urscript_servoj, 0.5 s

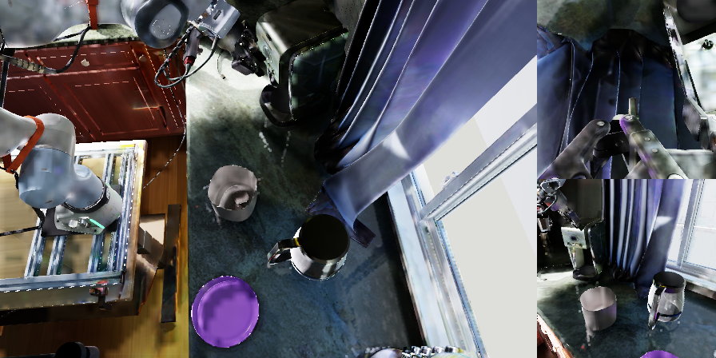R joints 5 -21 17 -129 -16 142 40, 549 190 356, 57 -4 -82, 14 99 6, 47. Camera 520 -470 1023, 3 44 -89, 100 -7 0
servoj([0.0794, -0.3605, 0.2987, -2.2552, -0.2760, 2.4763, 0.7045])
rq_move(120)

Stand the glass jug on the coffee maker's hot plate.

servoj([-0.0349, -0.3632, 0.3180, -2.2844, -0.3215, 2.3887, 0.9290])
rq_move(121)
